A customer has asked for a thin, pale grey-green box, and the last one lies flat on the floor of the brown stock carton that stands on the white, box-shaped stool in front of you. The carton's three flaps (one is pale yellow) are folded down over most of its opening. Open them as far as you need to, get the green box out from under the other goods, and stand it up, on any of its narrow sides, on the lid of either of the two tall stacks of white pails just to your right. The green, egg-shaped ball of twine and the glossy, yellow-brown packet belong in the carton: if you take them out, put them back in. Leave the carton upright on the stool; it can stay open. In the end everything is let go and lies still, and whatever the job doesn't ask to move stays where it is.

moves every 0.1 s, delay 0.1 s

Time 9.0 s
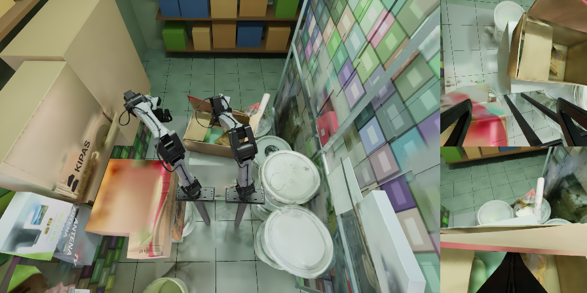C560 R502739452513565574598503481000 L420713415527587541596474494098

R497516563492495521500
R497517563492496524500
R486517524491495525500
R475517485491493526500
R467517457489492526500
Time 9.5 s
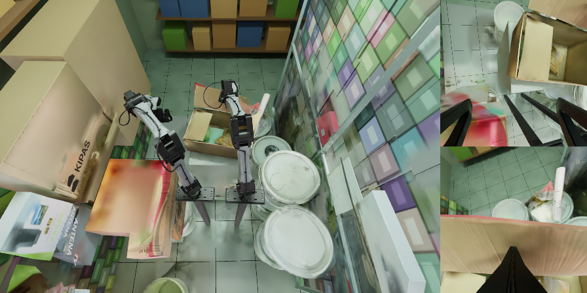C560 R506742475495572569596523482000 L420713415527587541596474494098

R464516445488491527500
R465506446490492527500
R465501448491492527500
R466507453491492527500
R466515457490491526500
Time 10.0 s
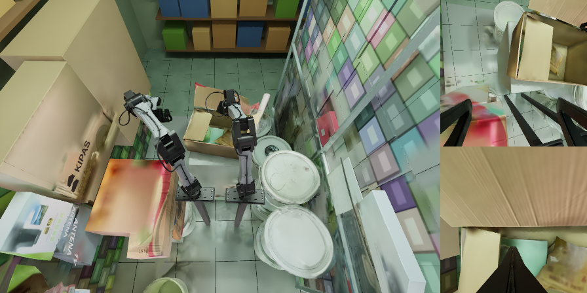C560 R496750457468575557587548486000 L420713415527587541596474494098

R471520465489491523500
R475519471490492520500
R481512480493494516500
R486514482492495512500
R490514484492497508500
